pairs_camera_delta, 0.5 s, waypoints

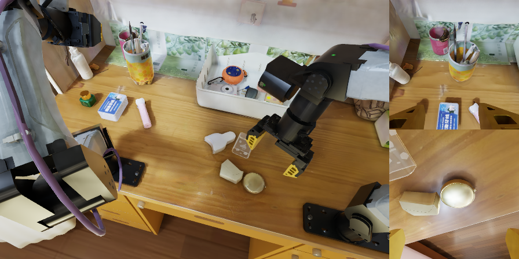R 178 66 516, -21 70 68, 71 59 -39, 83. L -244 -221 488, 14 -32 94, 98 14 -10, 42. Camera 560, 1 -58 -82

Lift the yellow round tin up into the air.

R: position x=-1 y=+6 z=+1 rotation rx=-1.3 ry=+0.2 rz=-0.5 grip=+1 | L: position x=+8 y=-9 z=-13 rotation rx=+2.5 ry=+1.5 rz=+2.2 grip=+1
